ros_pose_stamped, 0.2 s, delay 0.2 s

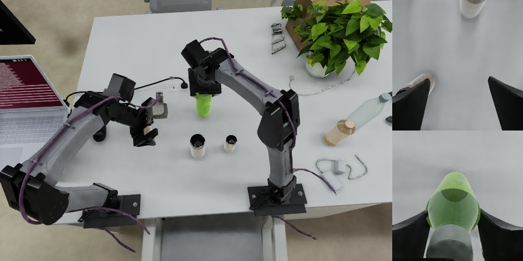R 377 -62 161, 46 1 -89, 1 -100 -1, 64. L 214 132 175, 6 -63 -77, -99 -11 1, 86. Camera -149 -9 853, 47 -1 -88, -6 -100 -2
right_pose: {position: {x: 0.3765, y: -0.0619, z: 0.1609}, orientation: {x: -0.971, y: -0.006, z: -0.238, w: 0.006}}
right_gripper: {position: 0.0638}
left_pose: {position: {x: 0.2142, y: 0.1324, z: 0.1749}, orientation: {x: 0.705, y: -0.625, z: 0.246, w: 0.229}}
left_gripper: {position: 0.0862}

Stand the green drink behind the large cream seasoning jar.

right_pose: {position: {x: 0.3849, y: -0.0611, z: 0.1462}, orientation: {x: -0.969, y: 0.002, z: -0.249, w: -0.005}}
right_gripper: {position: 0.0224}
left_pose: {position: {x: 0.2141, y: 0.1323, z: 0.1749}, orientation: {x: 0.705, y: -0.625, z: 0.246, w: 0.229}}
left_gripper: {position: 0.0870}
